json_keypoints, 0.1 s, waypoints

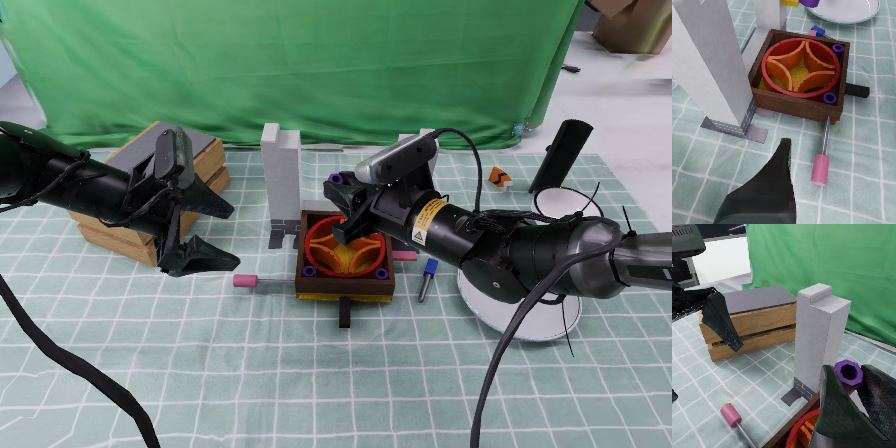R 397 17 179, 69 69 -23, 71 -71 -1, 20. L 350 161 133, 19 -75 -64, -97 -24 0, 83. Camera 12 29 517, 69 -2 -73, 1 -100 3
{"right": {"points": [314.0, -66.0, 206.4, 382.5, 30.9, 179.5, 410.6, 2.7, 178.9]}, "left": {"points": [327.7, 250.5, 209.6, 300.3, 148.2, 133.2, 400.2, 173.2, 133.3]}}

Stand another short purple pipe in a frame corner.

{"right": {"points": [364.4, -32.5, 140.7, 441.7, 56.2, 114.9, 455.6, 41.8, 114.7]}, "left": {"points": [327.3, 249.5, 210.4, 300.9, 147.4, 133.7, 400.0, 172.9, 133.9]}}
